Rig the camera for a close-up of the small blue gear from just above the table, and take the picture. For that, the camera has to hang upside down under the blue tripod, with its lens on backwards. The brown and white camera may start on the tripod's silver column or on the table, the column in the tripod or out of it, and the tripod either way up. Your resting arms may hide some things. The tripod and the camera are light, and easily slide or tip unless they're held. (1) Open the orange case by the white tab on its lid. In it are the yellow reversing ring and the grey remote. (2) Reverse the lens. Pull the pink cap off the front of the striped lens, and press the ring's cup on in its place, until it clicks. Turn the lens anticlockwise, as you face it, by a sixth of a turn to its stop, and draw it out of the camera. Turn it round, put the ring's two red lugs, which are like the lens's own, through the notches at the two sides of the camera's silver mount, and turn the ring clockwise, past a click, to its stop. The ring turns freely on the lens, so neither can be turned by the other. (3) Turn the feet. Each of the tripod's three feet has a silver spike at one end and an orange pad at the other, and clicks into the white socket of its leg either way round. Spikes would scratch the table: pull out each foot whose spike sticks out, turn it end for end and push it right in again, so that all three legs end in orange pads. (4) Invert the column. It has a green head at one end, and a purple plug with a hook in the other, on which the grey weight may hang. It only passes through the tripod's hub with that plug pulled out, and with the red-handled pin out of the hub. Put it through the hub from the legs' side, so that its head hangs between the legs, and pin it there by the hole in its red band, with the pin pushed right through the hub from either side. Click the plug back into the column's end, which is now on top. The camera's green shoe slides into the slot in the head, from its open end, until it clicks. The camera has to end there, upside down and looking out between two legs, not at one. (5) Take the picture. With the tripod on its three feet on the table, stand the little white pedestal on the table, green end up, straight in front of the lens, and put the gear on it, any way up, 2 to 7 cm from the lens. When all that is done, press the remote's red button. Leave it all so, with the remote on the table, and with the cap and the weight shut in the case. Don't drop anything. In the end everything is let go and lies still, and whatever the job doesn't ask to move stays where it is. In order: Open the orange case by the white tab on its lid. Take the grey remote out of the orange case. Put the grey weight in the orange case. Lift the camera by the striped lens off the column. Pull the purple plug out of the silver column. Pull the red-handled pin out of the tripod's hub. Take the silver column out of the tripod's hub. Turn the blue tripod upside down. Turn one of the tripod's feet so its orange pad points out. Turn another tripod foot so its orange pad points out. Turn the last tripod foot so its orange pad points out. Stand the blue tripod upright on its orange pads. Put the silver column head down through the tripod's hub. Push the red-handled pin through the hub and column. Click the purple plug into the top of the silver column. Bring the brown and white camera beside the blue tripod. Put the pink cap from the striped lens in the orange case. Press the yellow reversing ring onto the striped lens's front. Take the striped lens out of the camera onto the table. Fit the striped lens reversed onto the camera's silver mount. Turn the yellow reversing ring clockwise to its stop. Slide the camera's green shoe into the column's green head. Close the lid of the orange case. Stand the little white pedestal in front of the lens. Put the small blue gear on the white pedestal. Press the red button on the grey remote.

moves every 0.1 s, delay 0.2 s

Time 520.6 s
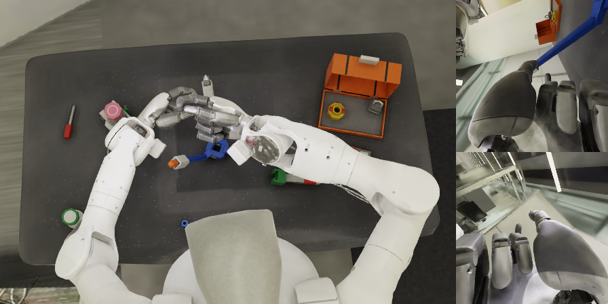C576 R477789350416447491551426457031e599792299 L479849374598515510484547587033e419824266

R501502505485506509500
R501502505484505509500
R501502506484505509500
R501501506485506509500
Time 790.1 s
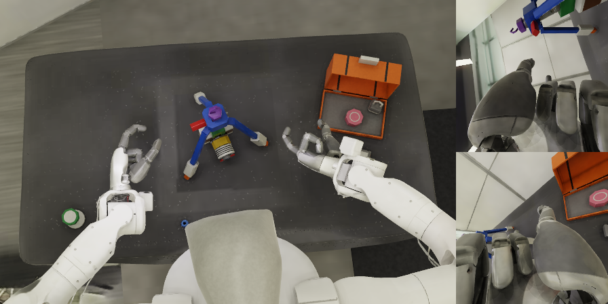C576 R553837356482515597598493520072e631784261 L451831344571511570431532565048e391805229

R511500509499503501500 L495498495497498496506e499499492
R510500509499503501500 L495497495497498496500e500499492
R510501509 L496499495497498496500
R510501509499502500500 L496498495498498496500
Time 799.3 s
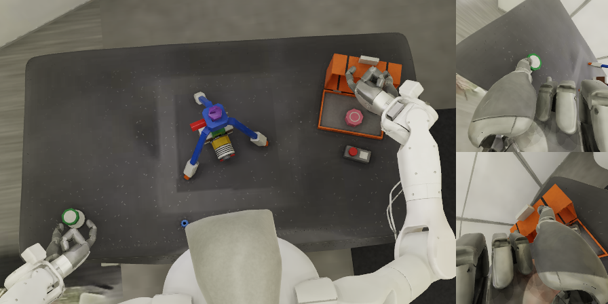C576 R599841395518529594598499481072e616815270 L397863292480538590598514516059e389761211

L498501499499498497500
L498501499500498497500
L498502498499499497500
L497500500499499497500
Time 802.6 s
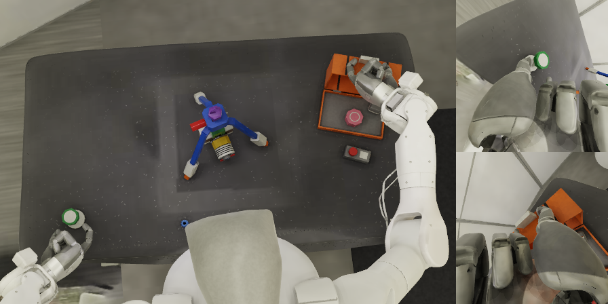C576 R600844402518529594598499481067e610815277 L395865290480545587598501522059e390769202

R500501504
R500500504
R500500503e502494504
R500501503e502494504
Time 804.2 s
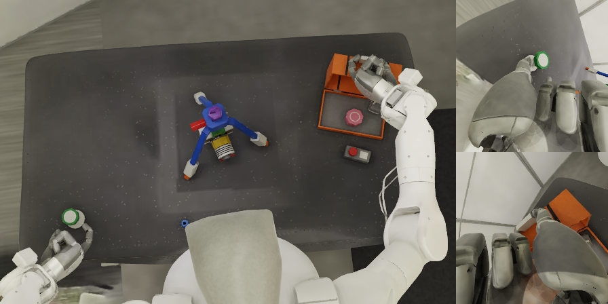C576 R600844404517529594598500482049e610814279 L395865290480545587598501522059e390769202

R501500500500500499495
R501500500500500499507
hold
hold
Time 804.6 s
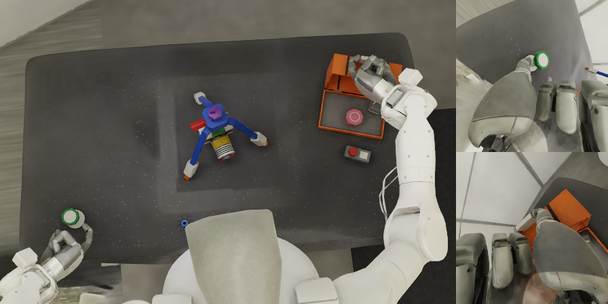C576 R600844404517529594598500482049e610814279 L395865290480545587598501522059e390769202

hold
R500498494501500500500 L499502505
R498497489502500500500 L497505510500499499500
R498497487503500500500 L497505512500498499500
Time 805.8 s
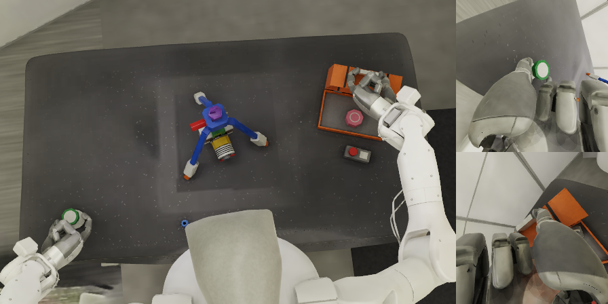C576 R598842392518520596598499482049e618814266 L392869298478545587597500525059e388775207

R497502487503500500500 Le502507493
R497503486 Le503508490
R497503486502500501500e503504485 L500498502
R498503487502500501500e501505486
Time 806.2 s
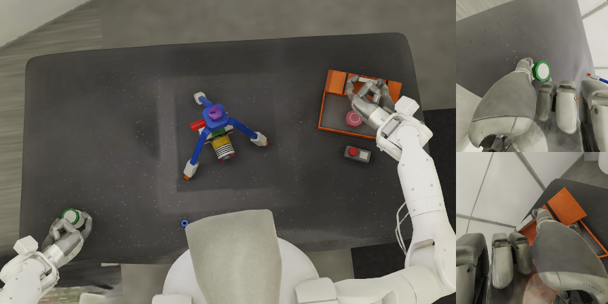C576 R597842387518517597598499482049e621814260 L392869299478545587597500525059e388776207

R497504487502500501500
R497505487502500500500
R497506486502500500500 Le503507492
R497506486502500500500 Le503509490
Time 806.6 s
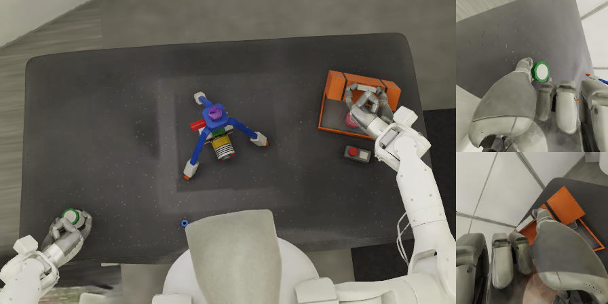C576 R596843382518513597598499482049e623814255 L392869299478544587597500525059e389777205

R498506488502500500500 L499498502
R498507488502500500500
R497508487502500500500
R497509487502500500500
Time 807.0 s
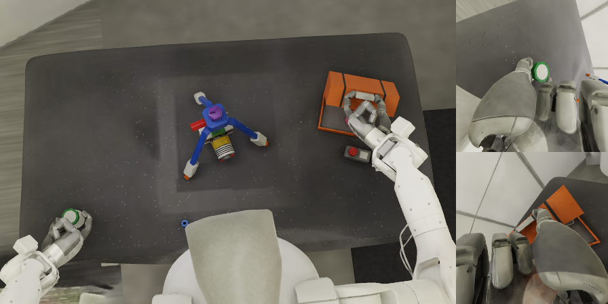C576 R595845377518509598598499482049e624813250 L392869299478544587597500525059e389779203

R498510487502500500500 Le503508492
R498509489 Le504509490
R498510489501500501500
R498512488502500500500
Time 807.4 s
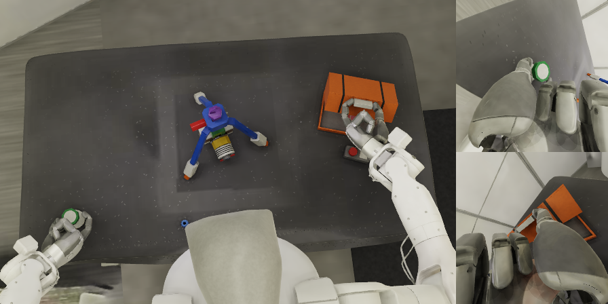C576 R594847372518505598598499482049e625812247 L392869299478544587597500525059e390781202

R498513488502500500500
R498514488
R498513489500501500500 Le503506494
R499513490501501500500 Le504507493
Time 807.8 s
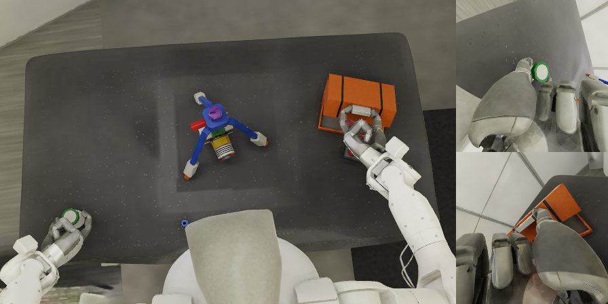C576 R593851368518501598598500482049e625812244 L392869299478544587597500525059e390782201

R499513491502500500500
R499512492
R499511492501500500500
R500510493
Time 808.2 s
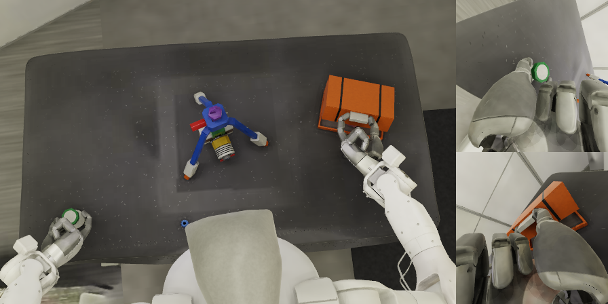C576 R592855364518498598598500482049e625813242 L392869299478544587597500525059e391783199

R500509494501501500500
R500507495e495508494
R500507496e495508495 Le502505496
R500507497500500501500 Le503505495
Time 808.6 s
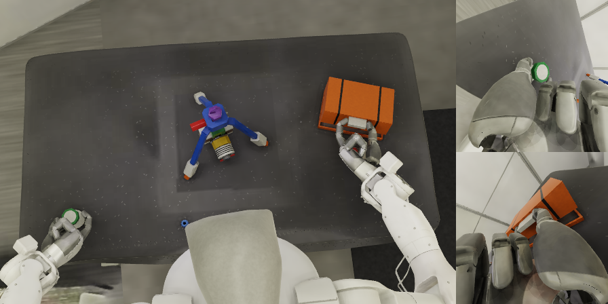C576 R592858362518496598598499482049e624815240 L392869299478544587597500525059e391784199

R500507497
R500506497501501501500
R500505497
R500505497
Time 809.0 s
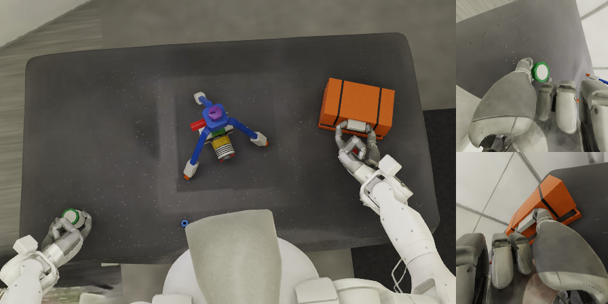C576 R592860361518495598598499482049e623817239 L392869299478544587597500525059e392785198

R500505498501500500500
R500505498
R500504498
R500504498e495507495
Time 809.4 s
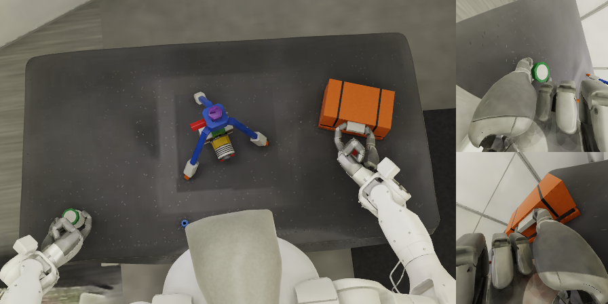C576 R592862360518493598598499482049e622818238 L392869299478544587597500525059e392785198

R500504498e494508495
R500505497500500501500
R500505497
R500505498501500501500
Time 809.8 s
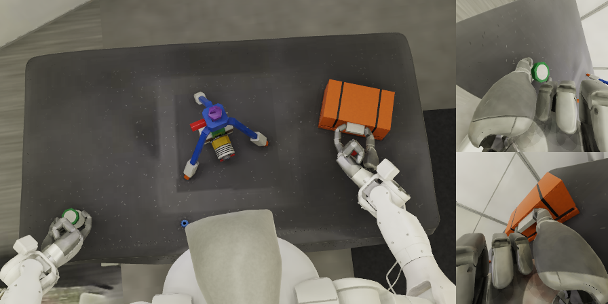C576 R591863359518493598598499482049e621820237 L392869299478544587597500525059e392785198

R500504498
R500503498
R500502499
Re497504497
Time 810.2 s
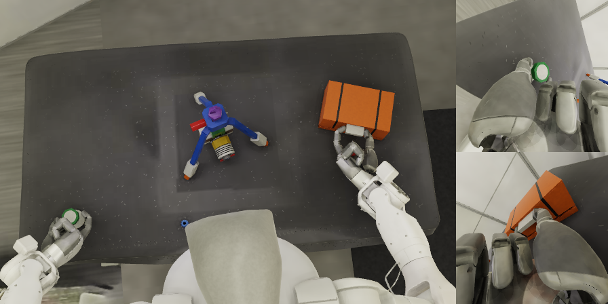C576 R591864359518492598598499482049e620821237 L392869299478544587597500525059e392785198

hold
hold
hold
hold
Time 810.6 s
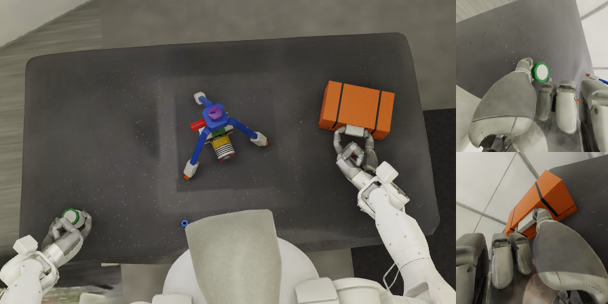C576 R591865358518492598598499482049e619821236 L392869299478544587597500525059e392785198

R500500499500501500519 L500500500500499500467
R500500499500501500519 L500500500500499500467
R500500500500500500510 L500500500500500500486
L500500500500500500488
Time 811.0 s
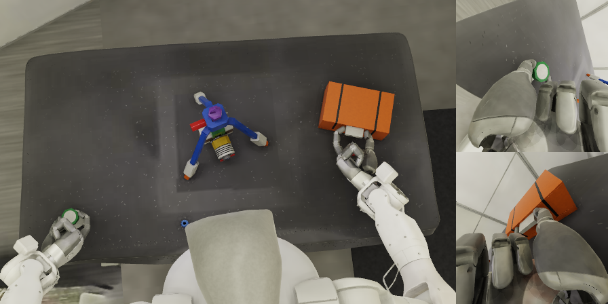C576 R591865358519492598598500481061e619821236 L392869299477545587597500525041e392785198

L500500501500500500488
L500500500500500500488
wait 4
R499500495 L500494501
R498501490 L501488501
R498502488 L502486500
R498501487 L502486500
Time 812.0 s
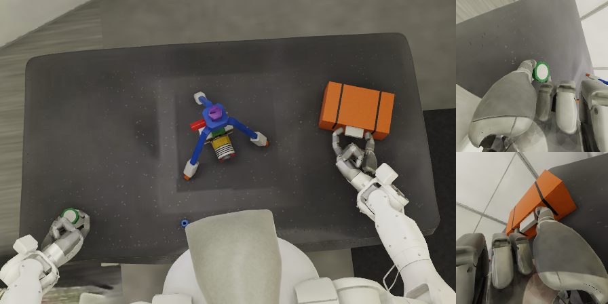C576 R591865356518492598598500482062e620821235 L392867299477545587597500525041e392784197

R499500491 L502490500
R499501493 L507495501500501499490e497492504
R499501493e497503491 L512498503500502499490e496491507
R499501492e496503490 L514498503500503499490
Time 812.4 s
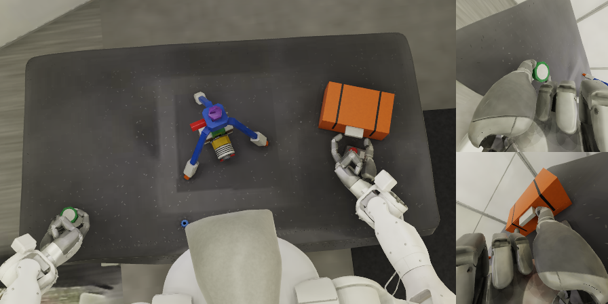C576 R590865352518492598598500482062e620820232 L394863299478545587597500525041e394784194

R498501491 L513497503500503500490
R498501491 L513498503
R499502491 L513498504500502500490
R500501494 L509498503
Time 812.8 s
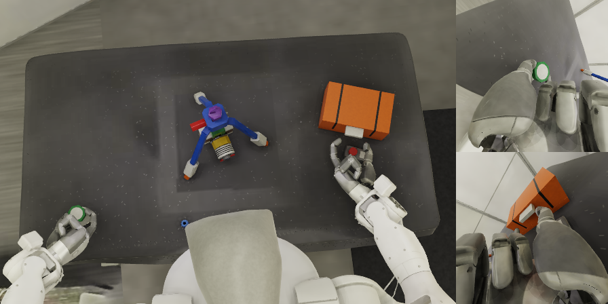C576 R589866349518492598598500482062e620820229 L400862300481545587598500521041e393782196

R500499498501499498494 L509499502500502499490
R500497500502498496494 L512499503e497495507
R500498500502498496500 L514499504500502499490e496495508
R501498500502498496500e498502498 L514499503500503499490
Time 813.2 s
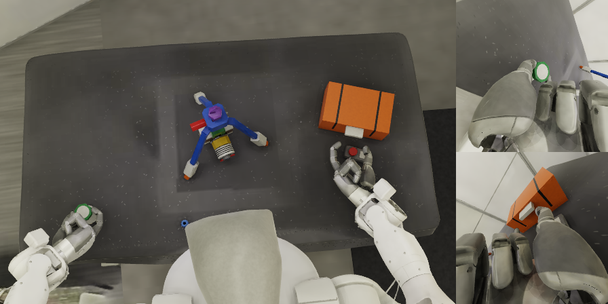C576 R589865347517490598599497483058e620819228 L404861301484545588598499518041e392781197

R501498500502498496500e498502498 L514499503500503500490
R501498500502498496500 L514500503500502500490
R501498500502498496500 L514500504500502499490
R500498500501499497500 L510499503
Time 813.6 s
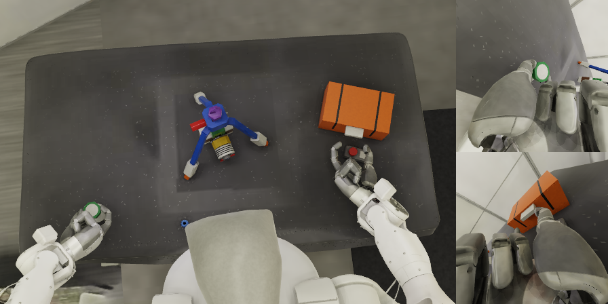C576 R589864347513486598599492486058e620819228 L410861302488546588599499514041e391780199

R500498500501499497492 L510499503501502500490
R501498500502498496492 L512499503501503500490
R501498500502498496500 L514499504
R500498500502498496500 L514499504500502500490
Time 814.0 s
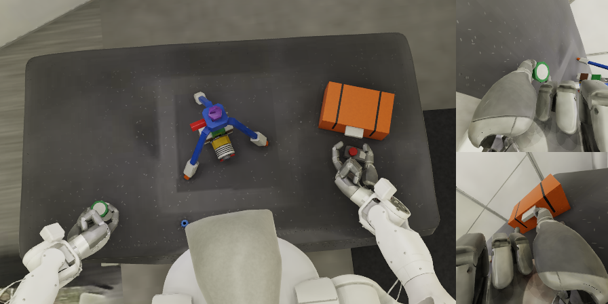C576 R590863347509483598598487488050e621817228 L415861303491545589599498511041e390780201

R500498500502498495500 L514499504500503499490
R501498500502498495500 L514499504
R501498500502498496500 L514499504500502499490
R501498500501498497500 L510499502
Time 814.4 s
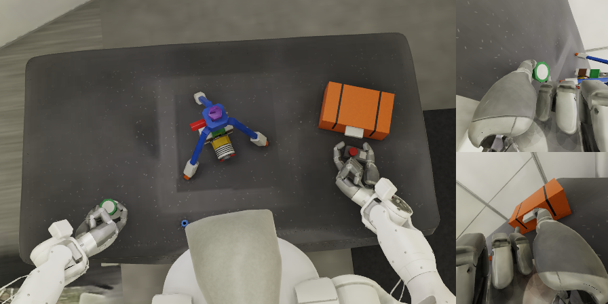C576 R590862348505480598598481491050e622816229 L421861305494545589600497508041e389780204

R500498501501498497492 L510499503500502500490
R500498500502498496492 L513499503
R501497500503498496500 L514499504500502500490
R501498500502498496500 L514500504500503499490
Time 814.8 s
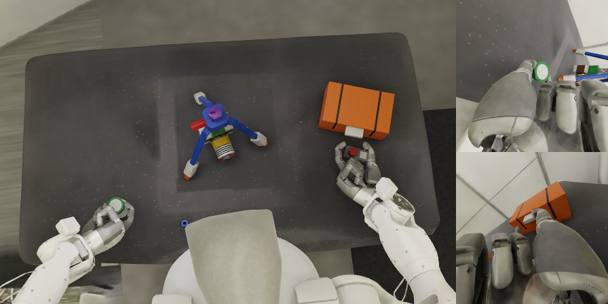C576 R590862348501478597597476494041e623815230 L426861306497545589600497505041e388780207

R500498500502498496500 L514499504500503499490
R500497500502498496500 L514498503
R501497501502498496500 L513499503500502500490
R501498501501499496500 L510500503
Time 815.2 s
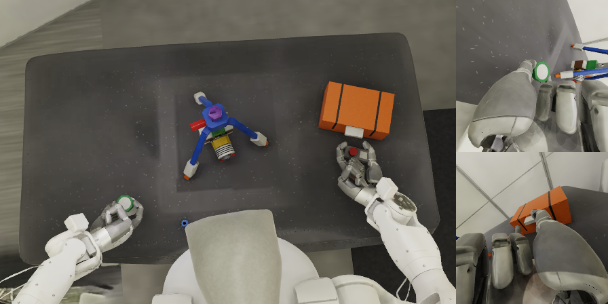C576 R590861348496475597595470496041e624814231 L432860307501546589600496501041e387779211

R500498500501499496493 L511500503500502500490
R500498500502498496493 L513499503500503499490
R501498500502498496500 L514499504
R501497500502498496500e505491506 L514499504500502500490
